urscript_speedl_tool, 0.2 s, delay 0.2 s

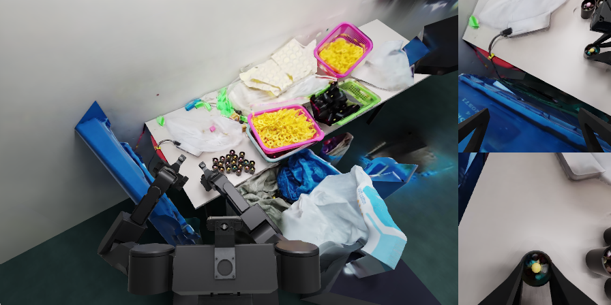R -112 1274 611, -45 76 47, 73 0 68, 27. L -243 1110 561, -2 81 58, 80 36 -48, 99. Camera 1301, 1 86 52, 100 -1 0

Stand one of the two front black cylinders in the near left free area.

speedl(in_tool([0.002, 0.003, -0.004, 0.00, 0.01, -0.01]), a=5) # right
rq_move(112) # right
speedl(in_tool([0.000, 0.000, 0.000, 0.00, 0.00, 0.00]), a=5) # left
rq_move(3) # left
